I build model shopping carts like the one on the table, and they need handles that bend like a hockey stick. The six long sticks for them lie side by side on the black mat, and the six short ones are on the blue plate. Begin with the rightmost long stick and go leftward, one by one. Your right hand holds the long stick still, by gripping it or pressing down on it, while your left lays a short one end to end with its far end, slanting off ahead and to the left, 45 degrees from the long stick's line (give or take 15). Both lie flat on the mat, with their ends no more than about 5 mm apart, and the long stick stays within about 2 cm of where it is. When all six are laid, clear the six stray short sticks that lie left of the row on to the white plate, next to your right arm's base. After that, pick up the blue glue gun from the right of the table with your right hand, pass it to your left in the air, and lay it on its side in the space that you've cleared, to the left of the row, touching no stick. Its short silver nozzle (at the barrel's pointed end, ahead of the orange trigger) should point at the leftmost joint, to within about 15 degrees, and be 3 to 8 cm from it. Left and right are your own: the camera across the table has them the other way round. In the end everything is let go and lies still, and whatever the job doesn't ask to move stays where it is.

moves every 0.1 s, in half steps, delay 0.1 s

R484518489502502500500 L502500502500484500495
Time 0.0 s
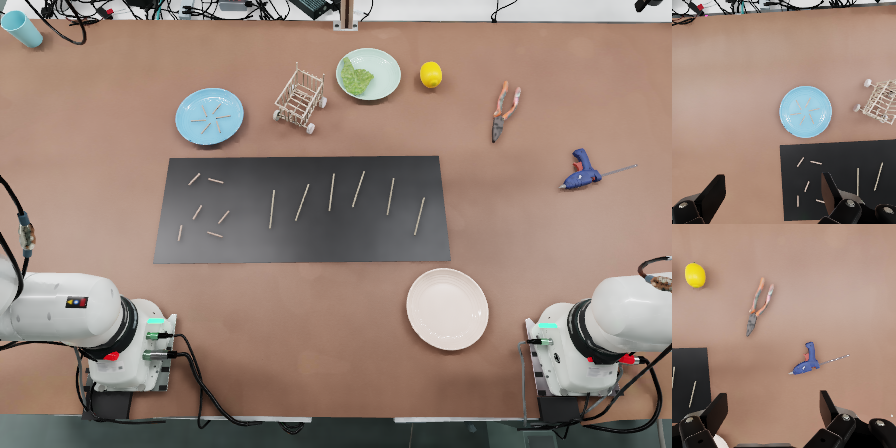C569 R650640407500600502600500501089e641587288 L387634420499600508600501497088e379588298

R467536477504504500500 L506500504500468498495
R451552466508504500495 L508500506498454498490
R438560452510506500495 L510500510498448498494
R434558441512508500492 L512498512498446498490
R433556433512508500500 L513496514498444498495
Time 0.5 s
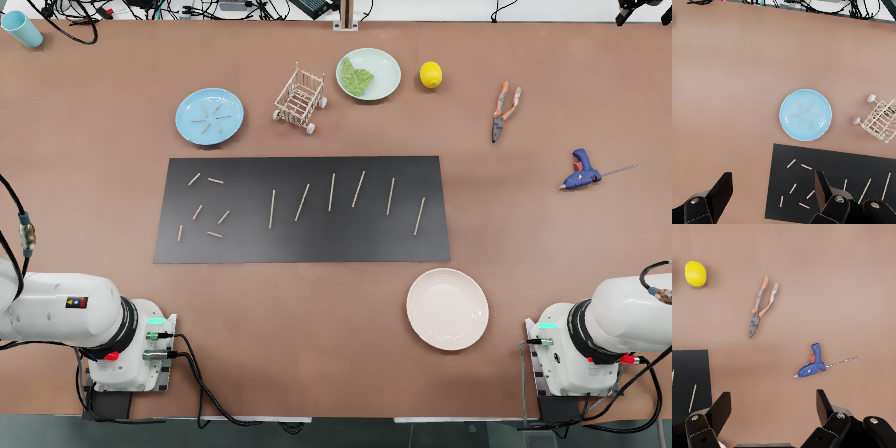C569 R644648406501600503600499500084e640586285 L388635420499600507598500518078e379589299

R435554431512510500494 L513494514498444500490
R437554432514510499500 L510492512498444500494
R437556434514510499495 L510492512496444500489
R437558436514508499500 L508494512496444500494
R439558436512508502494 L506494512496444500490
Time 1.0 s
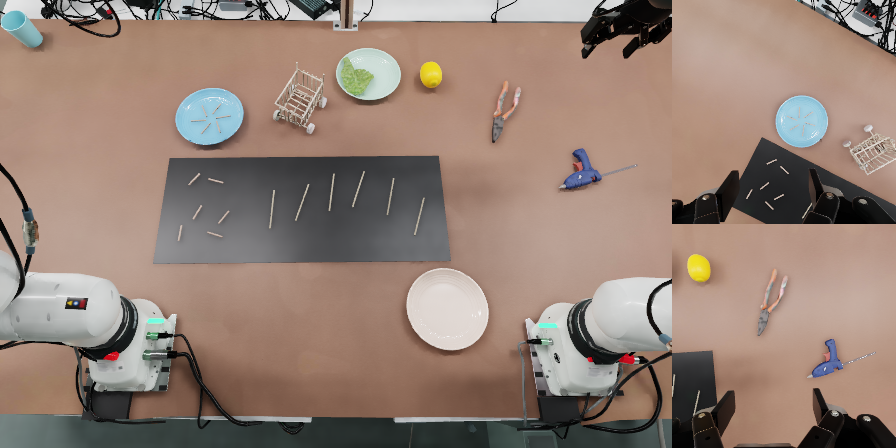C569 R632659398503600508600497497076e638585274 L390636421499600506586498551065e379589301

R440556438512510502500 L506496512496444500495
R440554438514510501494 L506496512496444500490
R438554440514510503500 L506496512496444500494
R438554440514510503494 L506496512498444500489
R440552438514510503500 L506496512498444500495
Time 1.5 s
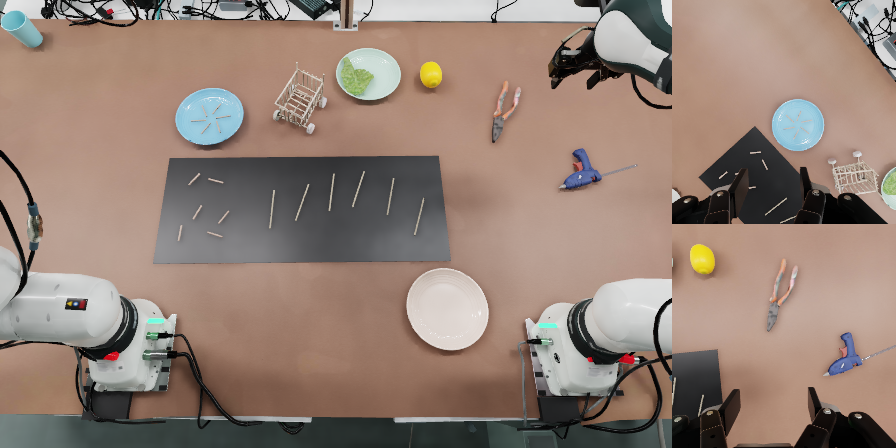C569 R621672390504599513600496494069e636586265 L392637423499600503562498578052e379590304

R442552440514510501494 L504496510496444500490
R442552440514510501500 L504496510496444500495
R442552442514510501495 L504498510496444500490
R442550442514510503500 L504498510496444500495
R444550444514510503495 L506500510496444500490
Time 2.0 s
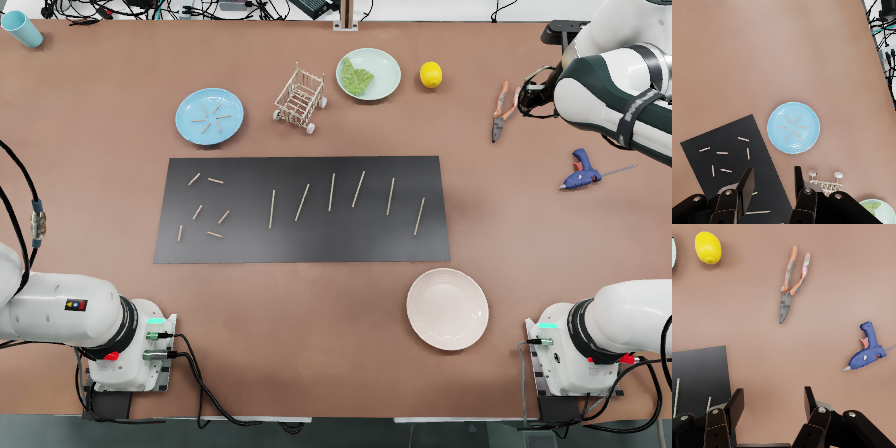C569 R610684382506598518599496490061e635587258 L393638424499600502531499595039e380591307

R446550444514510503500 L506500510496444500495
R446550446514510501494 L506500508498444498490
R446548446514508501500 L506500508498444498495
R446548446512508502494 L508510510498454498493
R448548448512510502500 L515520513498466498500
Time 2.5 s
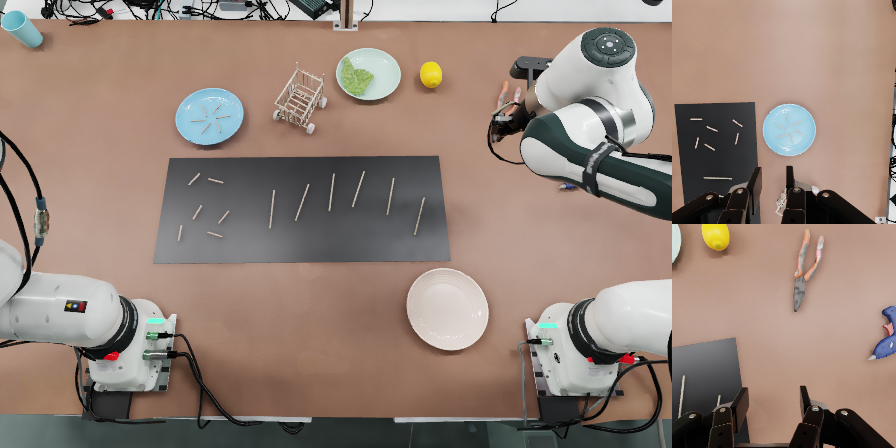C569 R598696374507597523599496487054e633588255 L394639425499600500497500600027e380592308

R448548450514510501495 L519546517498480498500
R448550452514510501500 L521568519500488498500
R446552452514510501495 L517588515502494498500
R446554454512510502500 L510596508
R446556458512508502494 L506596498
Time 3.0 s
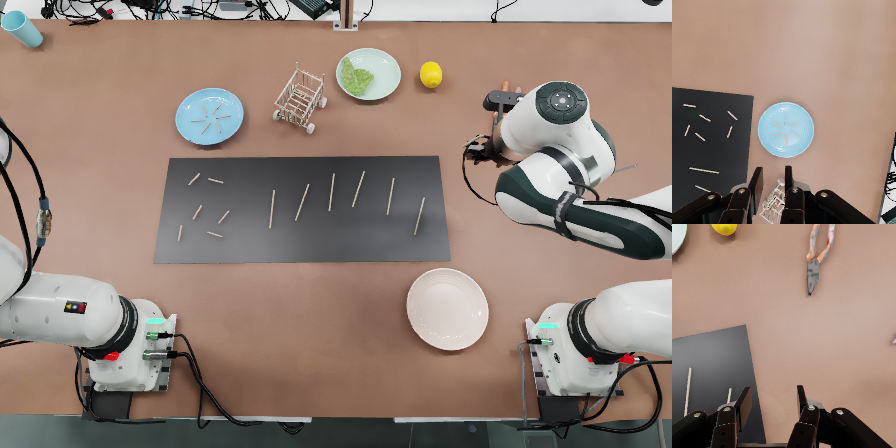C569 R587706365508595529598497482047e630589254 L396650428499600499487501599024e381593310

R446558462510508502500 L502594494
R449562466510508502494 L502590490
R449564470510508500500 L502588488
R449566472510508500495 L502586488
R447566470508508500500 L502586488
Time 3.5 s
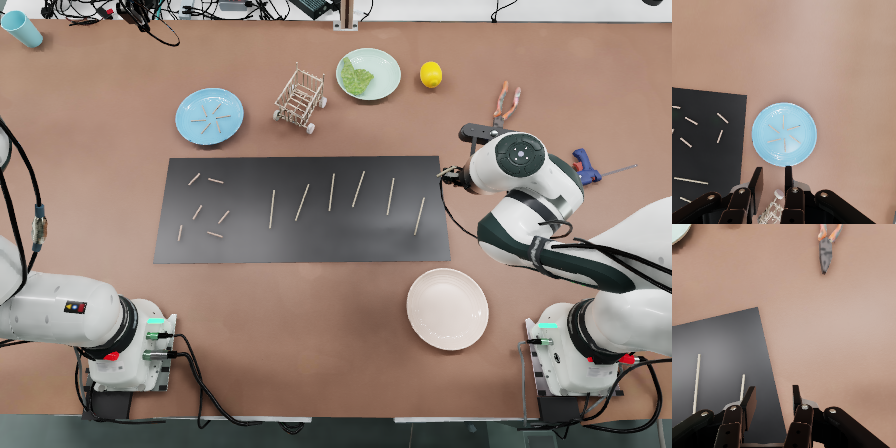C569 R576717356510593534598498479039e625590254 L396669429499600499487501599024e381593310

R445566470508508502494 L502586488
R441564470508508502500 L502588490
R437562472508508502494 L502590492
R433560473506506502500 L504592496
R433560475506506504495 L504592498
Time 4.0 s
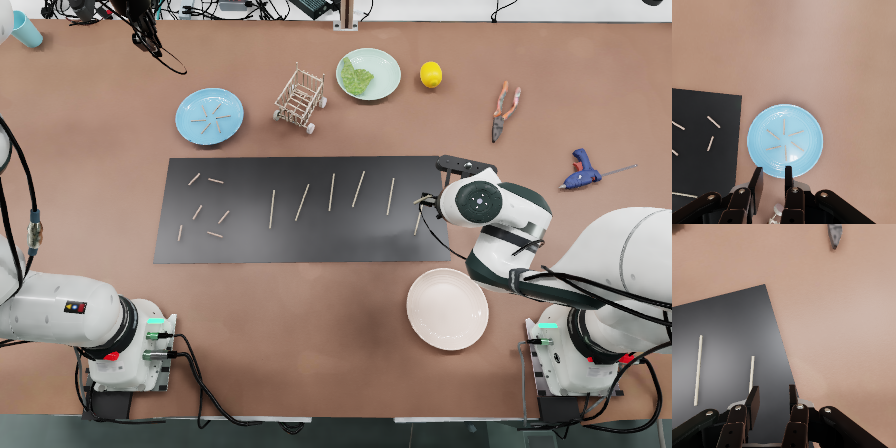C569 R567730348512591539597498475032e615591258 L396686427499600499487501599024e381593311

R433560475506506504500 L504592500
R441562480506506502500 L504592500
R449564486506504500500 L502592500
R468548503508504500500 L502592500
R487534519510504500500 L502592502
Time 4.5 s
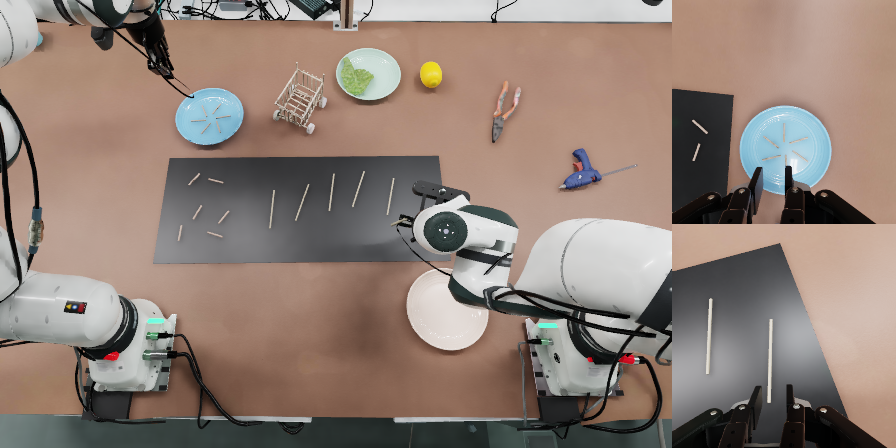C569 R556742340511592538596499473028e604595262 L396704427500600499487501599024e381595315

R497520526512504498500 L502592502
R499510526510504498500 L502594502
R497506524510504500500 L502594502
R495504522510504500500 L502594502
R495504522510504500500 L502592504
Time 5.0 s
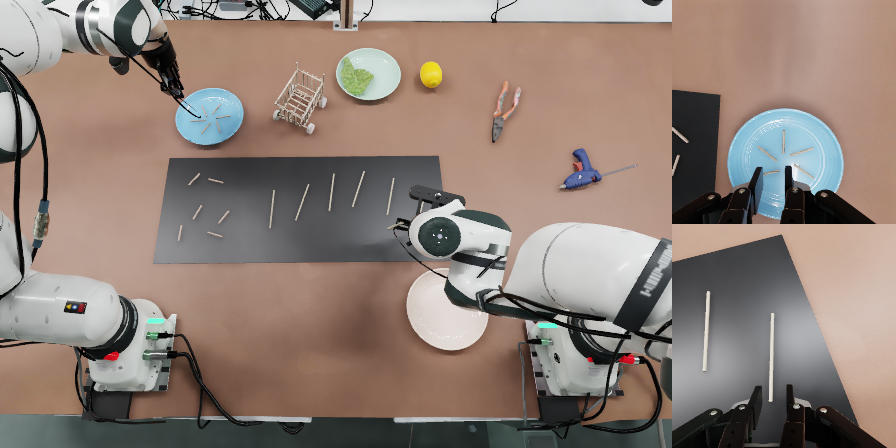C569 R555745340512591539596499473028e600597262 L396722427500600499487501599024e382599322

R495504522510504500500 L502586504
R497504522508502500500 L502564504
R499502518508502498500 L502552504
R500502512 L500542504
R500500506 L500536504
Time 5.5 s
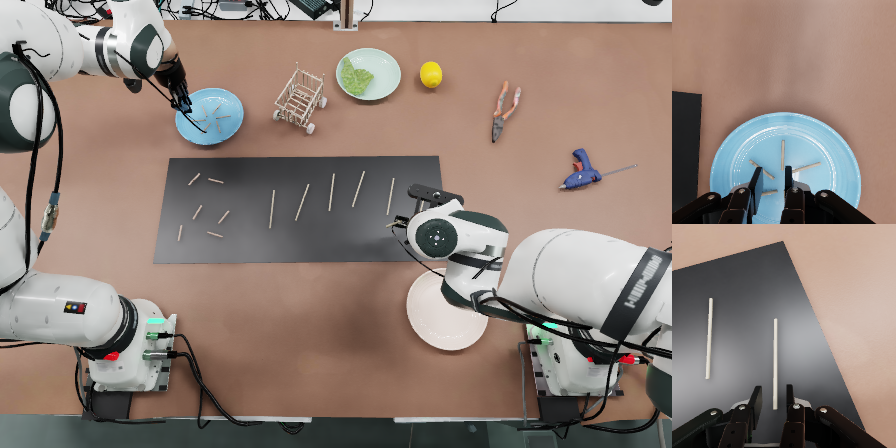C569 R555745342513590542596500471028e598599260 L397736427500600499487501599024e382604328

L500534504
R500498496 L500526502
R500498494 L500522502
R500498494 L500518502
R500498494 L500518502
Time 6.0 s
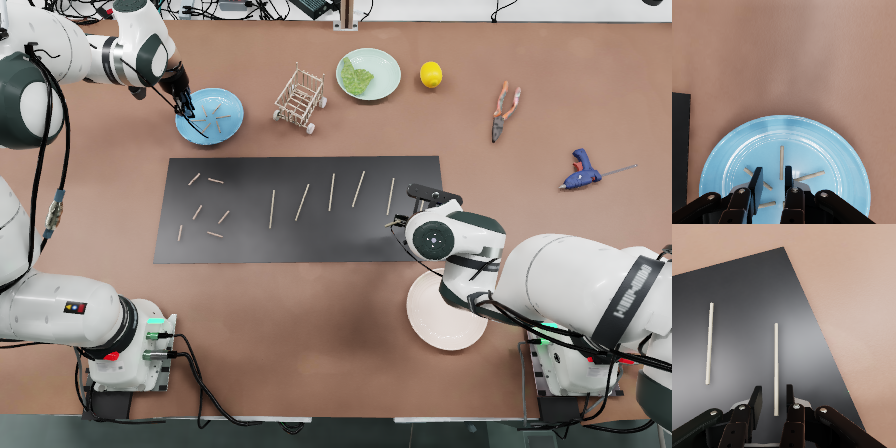C569 R555746343514589543596499471028e596601259 L397743427500600499487501599024e383607331

R500498494 L500516502
R500498494 L500516502
R500498494 L500516502
R500498494 L500512504
R500498494 L500508504
